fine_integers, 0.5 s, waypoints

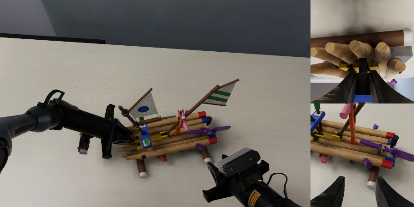R 214 -166 150, 71 42 -56, 51 -86 0, 35. L 299 85 71, 11 -76 -65, 99 14 -1, 16. Camera -8 -31 734, 55 6 -83, 10 -99 0
21402,-16624,15021,-24849,-6832,-13199,3546,29948,8549,7089,15592,18099,-7308,1567

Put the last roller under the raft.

21408,-16618,15041,-24874,-6732,-13148,3556,29183,9608,7100,15699,18321,-7149,0
